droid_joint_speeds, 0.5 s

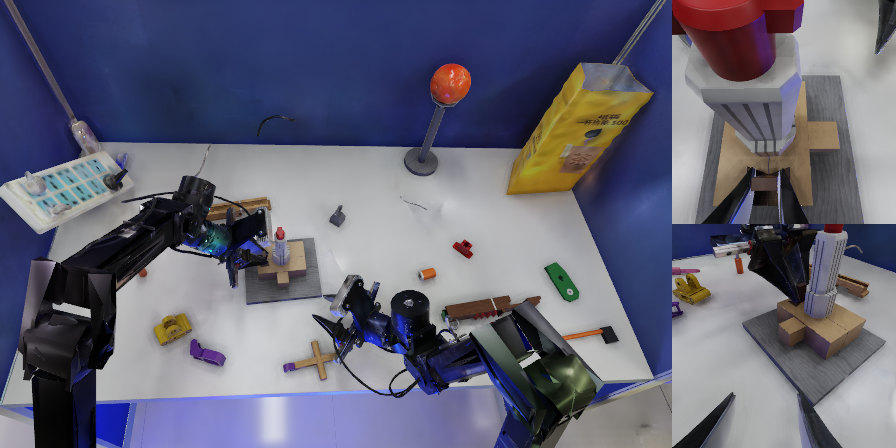R joints 26 105 27 55 -33 -15, 322 -53 54, 47 81 -34, 87 -50 0, 40. L joints -16 124 92 -35 42 61, 435 63 53, 7 -72 -69, -99 -10 1, 14. Camera -2 9 853, 54 -10 -84, -6 -99 8

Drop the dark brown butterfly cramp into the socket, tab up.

[-0.24, -0.05, 0.79, -1.47, -0.32, -0.76, 0.07, 0.00, -0.01, -0.02, 0.04, 0.05, -0.01, 0.67]
